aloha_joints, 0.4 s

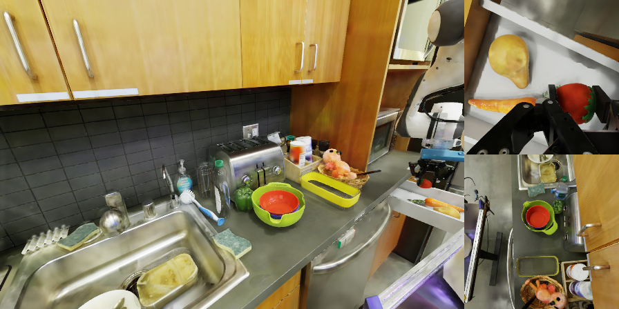R joints -37 31 -21 -125 20 153 -15, 273 -472 177, -3 -1 -100, 85 52 -4, 40. Camera -16 584 630, 85 -39 -35, -44 -90 -6
[-0.645, 0.540, -0.359, -2.189, 0.344, 2.672, -0.254, 0.47]

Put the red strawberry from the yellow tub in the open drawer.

[-0.769, 0.723, -0.223, -2.093, 0.444, 2.777, -0.362, 0.01]
